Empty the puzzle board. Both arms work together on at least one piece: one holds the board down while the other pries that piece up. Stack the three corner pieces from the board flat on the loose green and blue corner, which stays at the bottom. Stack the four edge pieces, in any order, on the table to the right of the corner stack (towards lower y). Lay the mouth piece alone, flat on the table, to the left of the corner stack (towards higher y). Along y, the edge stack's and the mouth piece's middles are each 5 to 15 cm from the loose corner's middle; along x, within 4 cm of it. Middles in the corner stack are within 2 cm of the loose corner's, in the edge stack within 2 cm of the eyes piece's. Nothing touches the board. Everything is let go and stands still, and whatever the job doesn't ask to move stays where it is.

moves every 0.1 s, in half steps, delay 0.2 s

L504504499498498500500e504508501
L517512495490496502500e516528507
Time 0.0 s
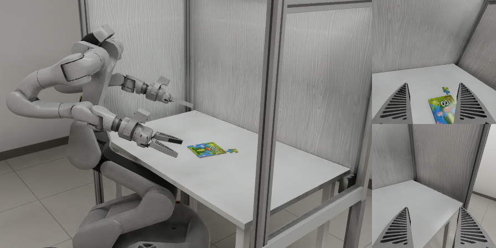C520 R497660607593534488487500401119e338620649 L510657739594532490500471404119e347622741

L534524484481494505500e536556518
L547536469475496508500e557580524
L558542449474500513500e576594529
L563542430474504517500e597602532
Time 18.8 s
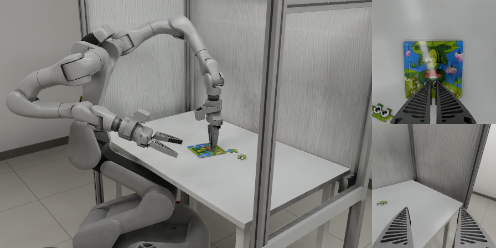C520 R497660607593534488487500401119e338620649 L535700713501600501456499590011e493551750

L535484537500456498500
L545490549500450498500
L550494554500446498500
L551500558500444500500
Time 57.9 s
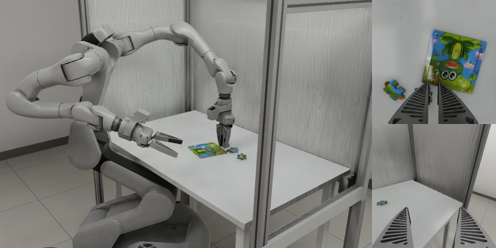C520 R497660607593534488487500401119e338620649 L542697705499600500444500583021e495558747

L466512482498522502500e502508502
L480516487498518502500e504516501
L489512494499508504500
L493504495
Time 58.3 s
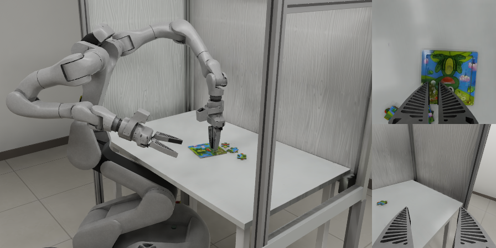C520 R497660607593534488487500401119e338620649 L535700702498600499457500590021e495557748

L497500494
L495498493
L497498492
L497498492
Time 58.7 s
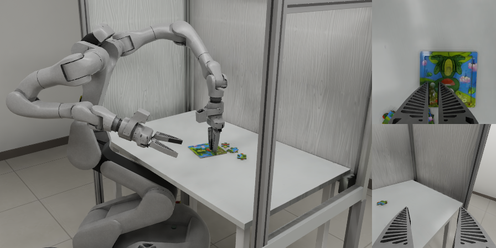C520 R497660607593534488487500401119e338620649 L535700702497600499458499591021e495558748

L497500496
hold
hold
hold
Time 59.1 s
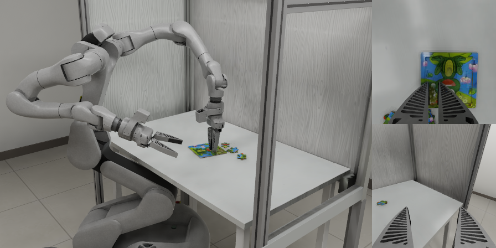C520 R497660607593534488487500401119e338620649 L534701701497600499458499591021e495558748

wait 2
L500504500
L498508500
L500508500
L502508500
L504508501
L504506501
L504504501
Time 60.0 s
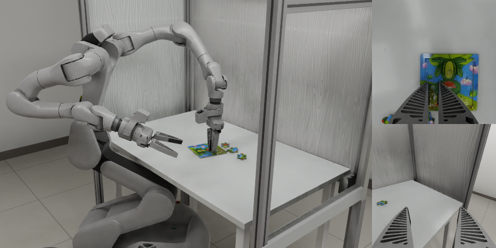C520 R497660607593534488487500401119e338620649 L534702701496600499458499591021e496559747

L504506501
L505508503
L503506504
L503502504
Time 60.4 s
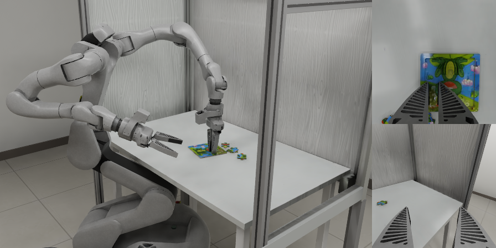C520 R497660607593534488487500401119e338620649 L534702701496600499458500591021e496559747

L503502504
L503502504
L503502504
L503502504
L503502504
L503502504
L503502504
L503502504
L503502504
L503502504
L503502504
L503502504502500498487
L503502504502500498487
L501502504500500500494
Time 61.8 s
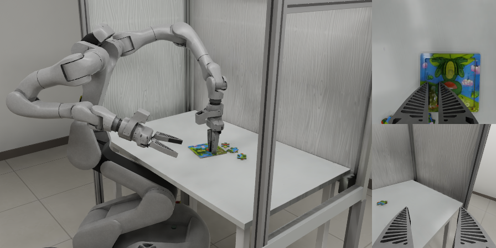C520 R497660607593534488487500401119e338620649 L534703701497600499458500591013e496560747

L501502504
L501502504
hold
L498498500
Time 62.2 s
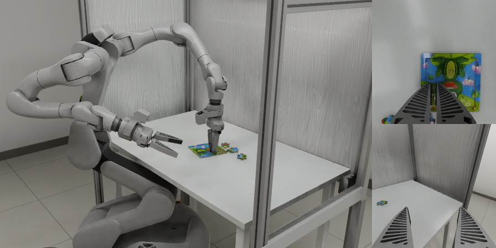C520 R497660607593534488487500401119e338620649 L535703701497600499459500591011e496559747

L496496499
L496494499
L498494500
L502490502
L502490502
